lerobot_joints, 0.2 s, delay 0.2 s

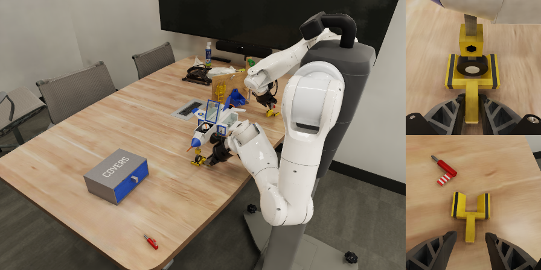R joints -9 -18 -24 -105 148 -59 -89, 281 -453 64, -17 -56 -81, -96 29 0, 34. L joints 94 -69 -45 -115 -54 33 66, 359 65 16, 67 1 -74, 2 -100 0, 12. Camera -65 823 744, 42 -71 -56, -86 -51 0
{"right_j1.pos": -8.6, "right_j2.pos": -17.9, "right_j3.pos": -23.9, "right_j4.pos": -105.2, "right_j5.pos": 148.2, "right_j6.pos": -59.4, "right_j7.pos": -89.3, "right_grip.pos": 41, "left_j1.pos": 94.2, "left_j2.pos": -69.1, "left_j3.pos": -45.0, "left_j4.pos": -115.1, "left_j5.pos": -53.6, "left_j6.pos": 33.5, "left_j7.pos": 66.4, "left_grip.pos": 14}

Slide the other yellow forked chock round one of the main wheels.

{"right_j1.pos": -8.6, "right_j2.pos": -17.9, "right_j3.pos": -23.9, "right_j4.pos": -105.2, "right_j5.pos": 148.2, "right_j6.pos": -59.4, "right_j7.pos": -89.3, "right_grip.pos": 41, "left_j1.pos": 94.1, "left_j2.pos": -69.2, "left_j3.pos": -45.0, "left_j4.pos": -115.0, "left_j5.pos": -53.6, "left_j6.pos": 33.5, "left_j7.pos": 66.4, "left_grip.pos": 38}
